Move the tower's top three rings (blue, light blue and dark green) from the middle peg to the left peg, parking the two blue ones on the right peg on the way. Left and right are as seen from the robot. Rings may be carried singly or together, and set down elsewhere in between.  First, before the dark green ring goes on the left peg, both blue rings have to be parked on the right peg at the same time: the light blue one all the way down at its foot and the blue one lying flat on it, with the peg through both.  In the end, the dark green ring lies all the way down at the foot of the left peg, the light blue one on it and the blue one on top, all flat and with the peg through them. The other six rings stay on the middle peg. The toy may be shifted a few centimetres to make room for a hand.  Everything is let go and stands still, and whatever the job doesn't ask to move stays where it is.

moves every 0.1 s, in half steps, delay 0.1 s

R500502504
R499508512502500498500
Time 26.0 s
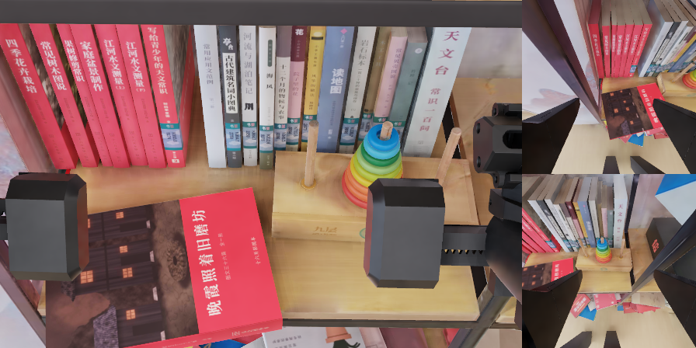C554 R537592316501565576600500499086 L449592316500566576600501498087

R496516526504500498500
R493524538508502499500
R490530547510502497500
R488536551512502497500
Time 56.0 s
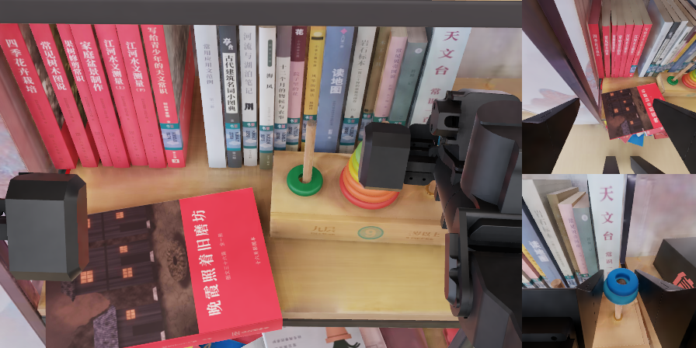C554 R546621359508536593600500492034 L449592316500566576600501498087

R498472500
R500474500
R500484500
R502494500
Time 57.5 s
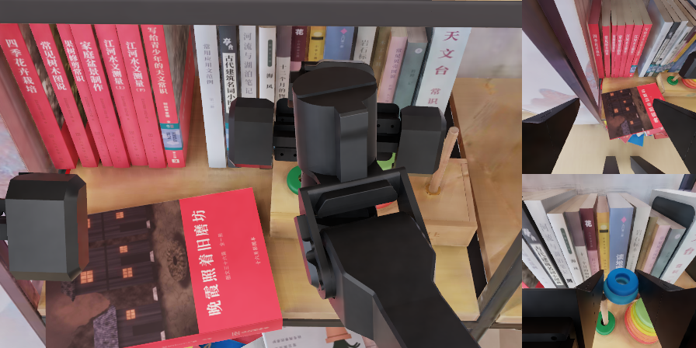C554 R511616361506536593600499494034 L449592316500566576600501498087

R496498500
hold
hold
hold
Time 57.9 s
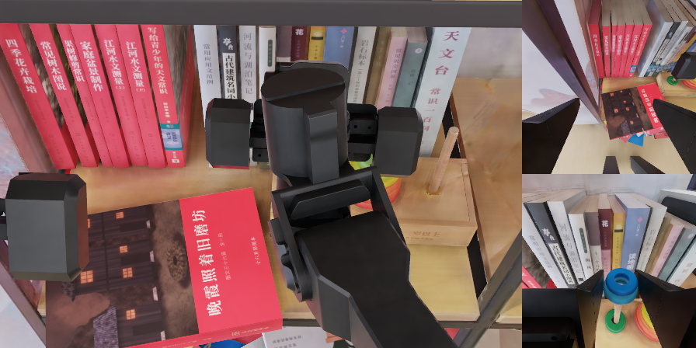C554 R511616361506536593600499494034 L449592316500566576600501498087

hold
R500506500
R500510498
R500516498
R500518500
R500518500
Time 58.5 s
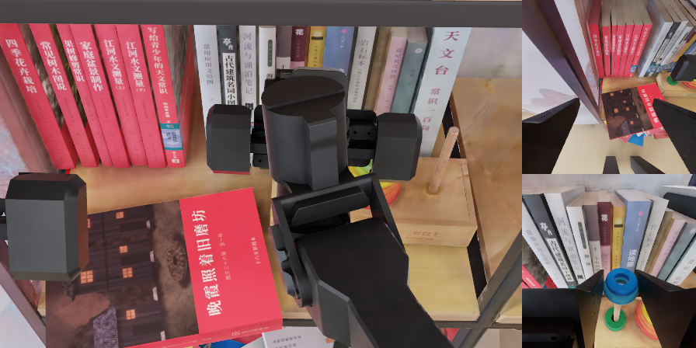C554 R511618361506536593600499494034 L449592316500566576600501498087

R500518500
R500522500
R500526500
R500524500
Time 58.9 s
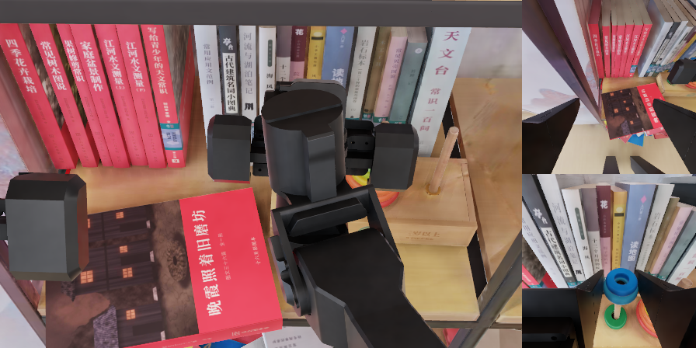C554 R511622361506536593600499494034 L449592316500566576600501498087

R500524500
R500526502
R500530502
R500528500
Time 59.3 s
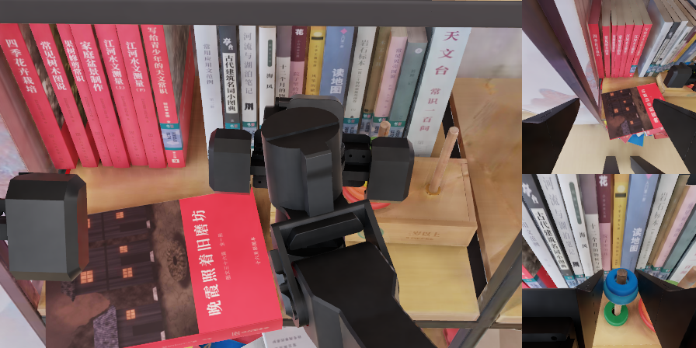C554 R511627361506536593600499494034 L449592316500566576600501498087

R500528500
R502530500
R500532502
R500526502
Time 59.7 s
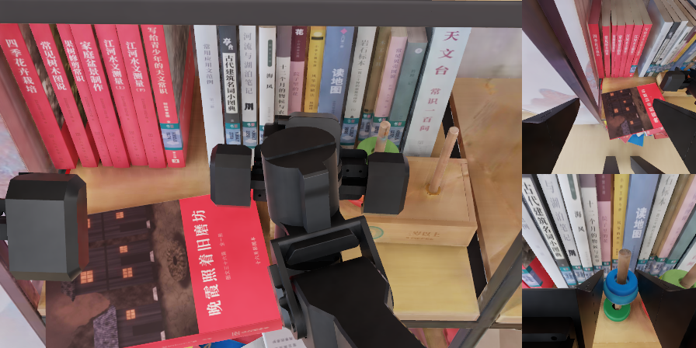C554 R511633361506536593600499494034 L449592316500566576600501498087

R500528500
R500530500
R500530502
R500526500
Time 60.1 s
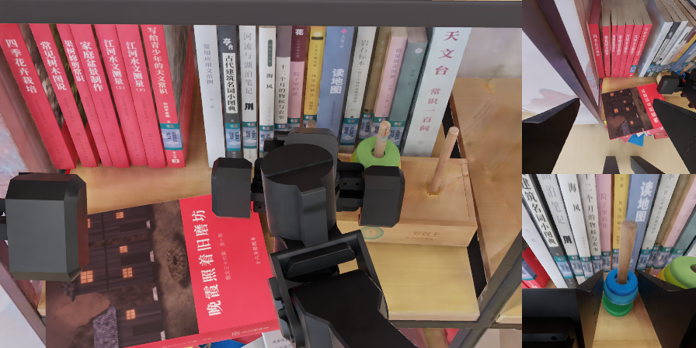C554 R511639361506536593600499494034 L449592316500566576600501498087

R500522500
R500522500
R500514500500500500514
R500504500500500500511
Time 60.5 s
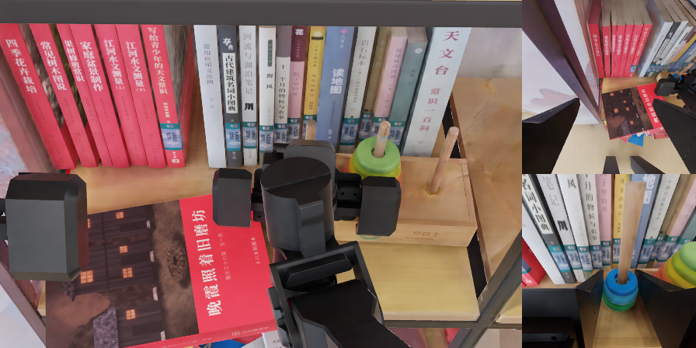C554 R511643361506536593600499494038 L449592316500566576600501498087

R500498500500500500506
hold
R501498488
R500498478
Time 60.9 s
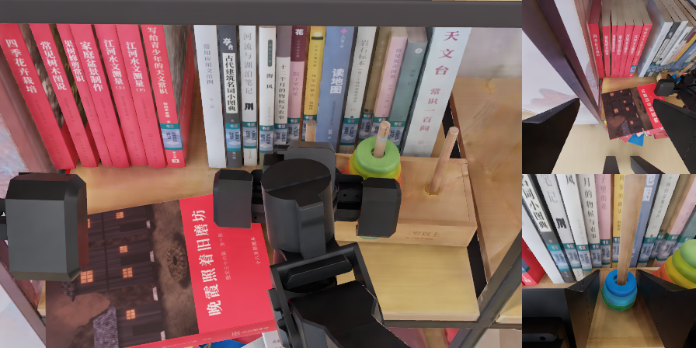C554 R511642361506536593600499494043 L449592316500566576600501498087

R500498474
R500496480
R502494482
R501494484
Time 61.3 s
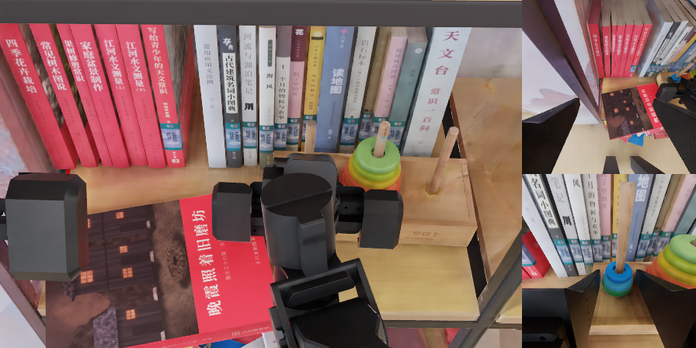C554 R511641356505536593600499495043 L449592316500566576600501498087

R499494484
R499494486
R501492488
R501494490
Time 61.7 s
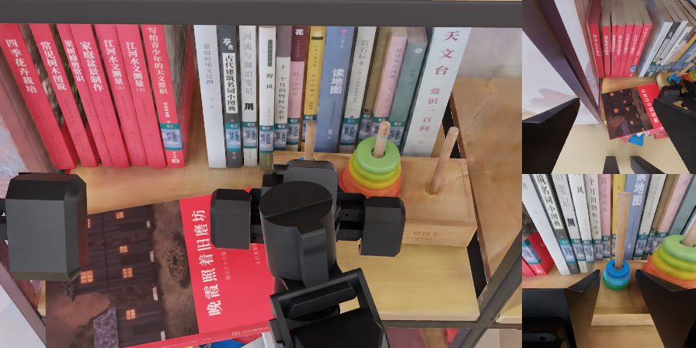C554 R510640354505536593600499495043 L449592316500566576600501498087

R501496490
R501496492
R499490486
R500484478
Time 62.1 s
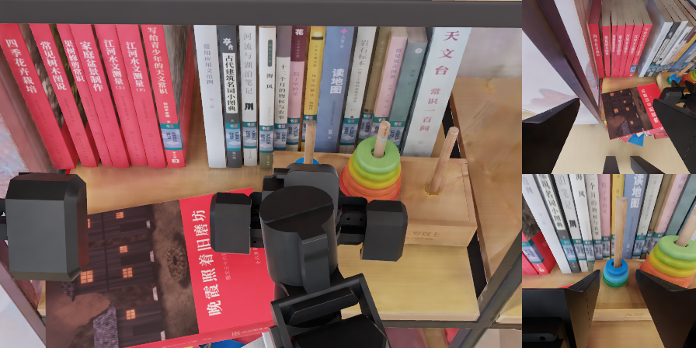C554 R510639352505536593600499495043 L449592316500566576600501498087

R498482476
R499490488
R500498496
hold
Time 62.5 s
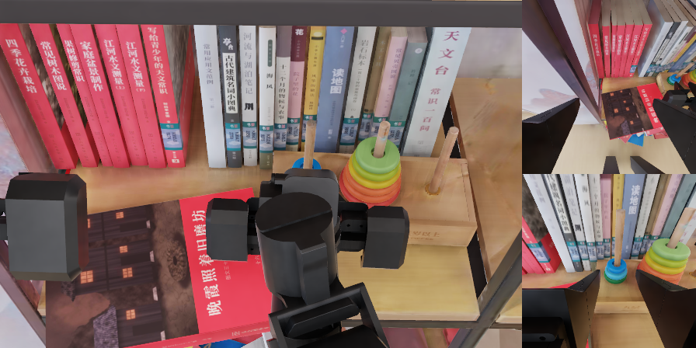C554 R510636349505536593600499495043 L449592316500566576600501498087

hold
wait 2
R501490492
R509468469
R517446439500496500500
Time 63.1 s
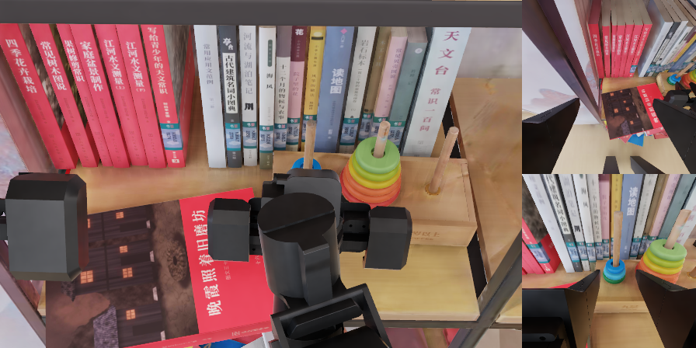C554 R511633347505535593600499495043 L449592316500566576600501498087

R525438416500494500500
R526444408500494500500
R523458418500494500500
R517478445
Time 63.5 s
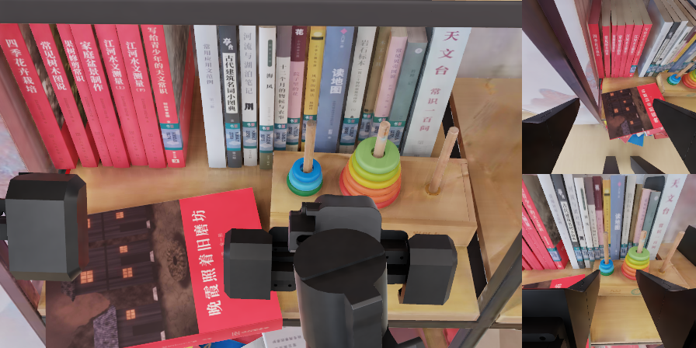C554 R516621330502535594600500498043 L449592316500566576600501498087

R508494477
R500500496
hold
hold
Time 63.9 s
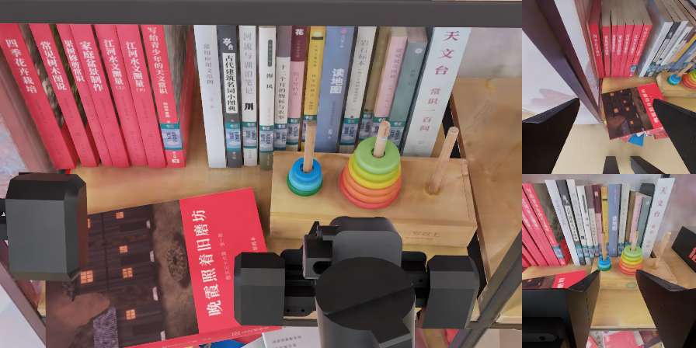C554 R516620327500535594600500500043 L449592316500566576600501498087

hold
hold
hold
hold
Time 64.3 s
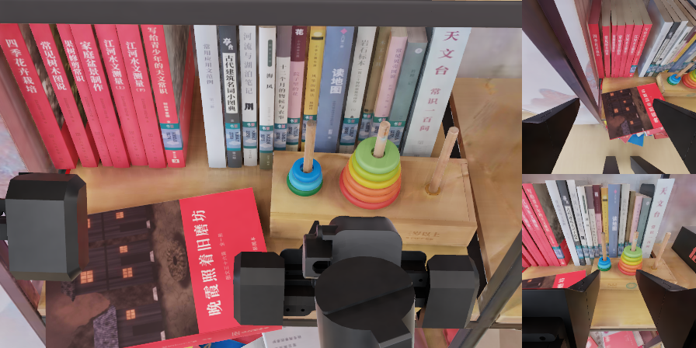C554 R516620327500535594600500500043 L449592316500566576600501498087

hold
hold
hold
hold
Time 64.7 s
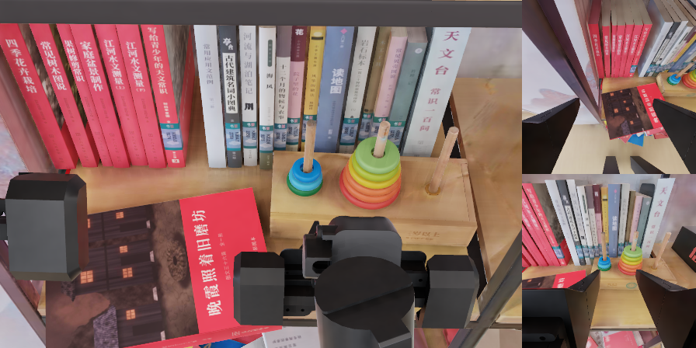C554 R516620327500535594600500500043 L449592316500566576600501498087

hold
hold
hold
hold
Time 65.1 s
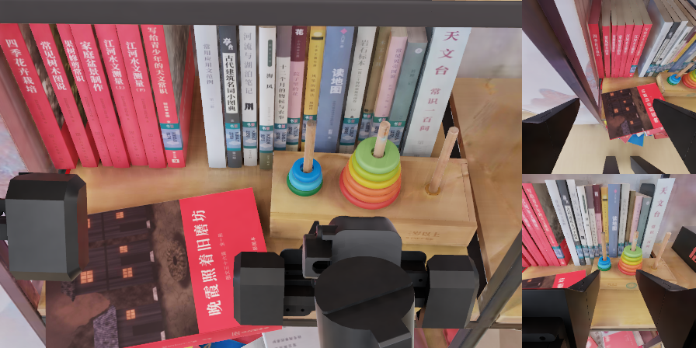C554 R516620327500535594600500500043 L449592316500566576600501498087

done
